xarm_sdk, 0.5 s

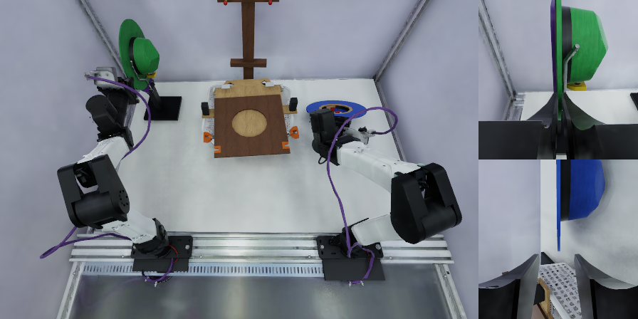R 403 -265 141, 74 -51 -45, -54 -5 -84, 40. L 486 405 282, 98 -2 18, -2 -100 0, 4. Camera -117 18 842, 47 4 -88, 0 -100 -4
right.set_servo_cartesian([403.1, -264.5, 141.1, -118.0, -18.4, -115.2])
right.set_gripper_position(392)
left.set_servo_cartesian([485.9, 404.9, 281.8, -0.2, -79.5, 179.1])
left.set_gripper_position(37)

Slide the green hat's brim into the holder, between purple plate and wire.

right.set_servo_cartesian([403.2, -264.5, 141.3, -117.9, -18.4, -115.3])
right.set_gripper_position(390)
left.set_servo_cartesian([486.3, 404.9, 255.9, -3.3, -77.3, 182.1])
left.set_gripper_position(0)
